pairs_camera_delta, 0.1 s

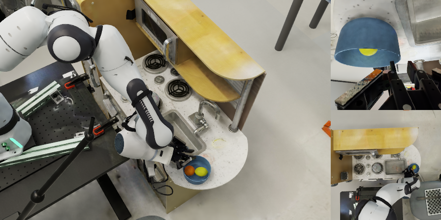R 104 179 1330, 75 19 63, -23 -82 52, 25. Camera 1363, 0 -54 -84

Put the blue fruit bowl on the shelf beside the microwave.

position x=+12 y=+12 z=+20 rotation rx=-0.2 ry=+0.0 rz=+0.0 grip=+1
